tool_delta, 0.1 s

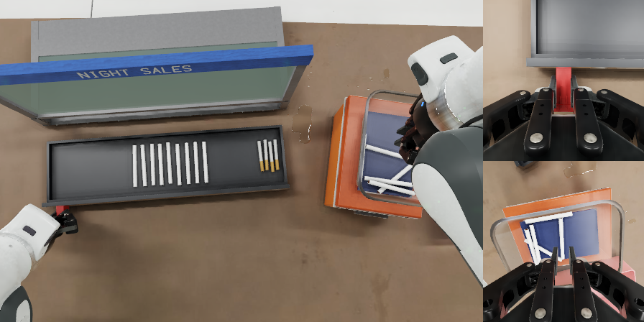R 294 618 136, 3 100 -2, 32 1 95, 19. L -383 833 2, -3 94 34, 100 0 9, 18. Camera 877, 2 99 15, 100 -2 0

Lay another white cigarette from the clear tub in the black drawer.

R486494503499503496501 L500500500500500500482
